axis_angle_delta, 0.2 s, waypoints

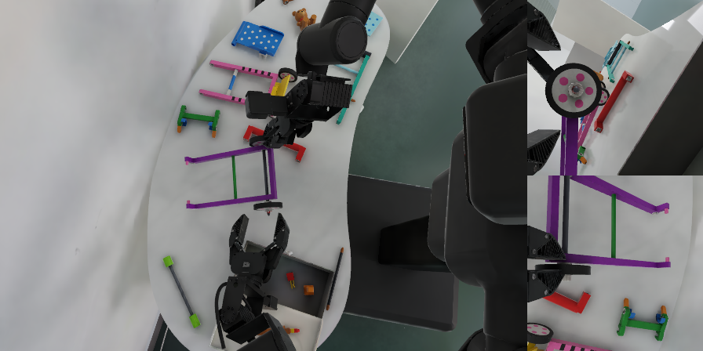R 379 -130 160, 37 12 -92, 31 -95 0, 13. L 352 55 143, 1 -94 -35, 89 17 -43, 89. Camera 329 160 963, 5 -23 -97, -98 -21 0

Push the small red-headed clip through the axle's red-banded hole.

right position: 0.0 0.0 0.0; gripper: 0.0
left position: -0.5 0.2 -0.5; rotation: 0.74 0.59 -0.33 1.0; gripper: 8.8
